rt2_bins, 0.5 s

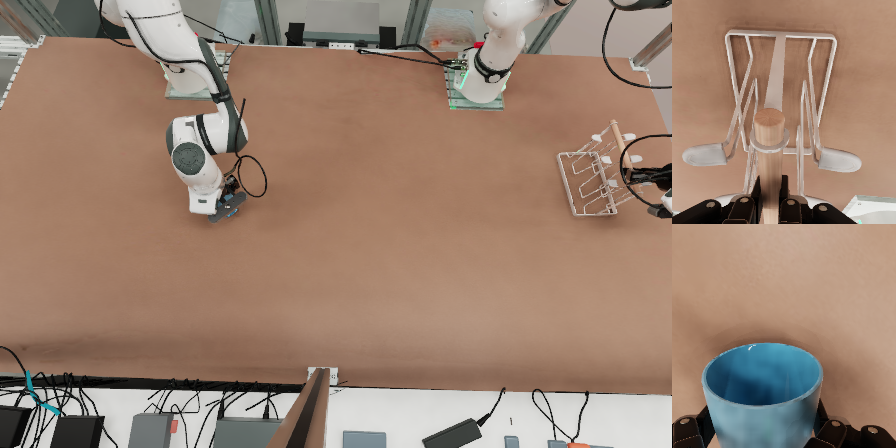R 477 -346 29, -12 -11 -99, 68 -73 0, 74. L 408 854 171, -57 -5 -82, 8 -100 0, 16. Camera 893 18 1030, -33 0 -94, -3 100 1

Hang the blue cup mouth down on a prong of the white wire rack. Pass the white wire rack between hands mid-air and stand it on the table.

0 128 128 127 126 130 128 158 128 128 128 128 128 127 255
